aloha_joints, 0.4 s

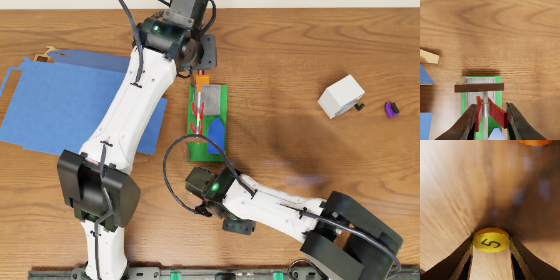R joints 57 105 60 -58 6 -21, 153 -54 14, -6 -26 -96, 98 -21 0, 34. L joints -22 119 120 -61 3 -22, 477 56 202, 43 -21 -88, -4 -98 21, 28. Camera 53 36 883, 32 0 -95, 0 -100 0
[-0.390, 2.085, 2.094, -1.060, 0.049, -0.390, 0.30, 0.996, 1.841, 1.053, -1.017, 0.103, -0.359, 0.37]

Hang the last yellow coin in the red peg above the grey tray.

[-0.384, 2.071, 2.085, -1.060, 0.043, -0.387, 0.12, 0.965, 1.730, 1.090, -1.149, 0.090, -0.402, 0.29]
